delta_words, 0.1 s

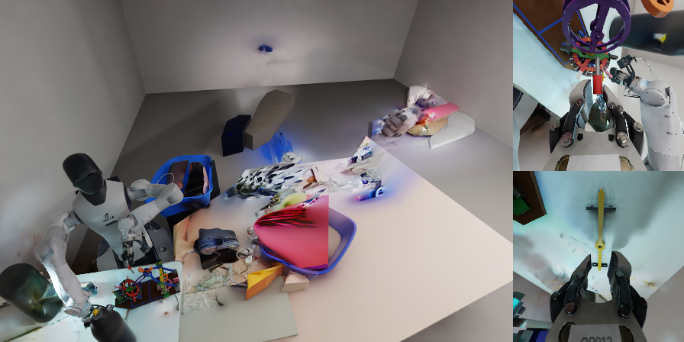R -906 1560 605, -1 100 3, 4 3 -100, 31. L -767 1395 848, 6 70 -71, 2 -71 -70, 17. Camera 1658, 0 62 78, 100 0 0

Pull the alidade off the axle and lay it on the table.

R right 2 up 6 away 1 tipaway 0 open 2 L right 0 tipaway 0 close 17
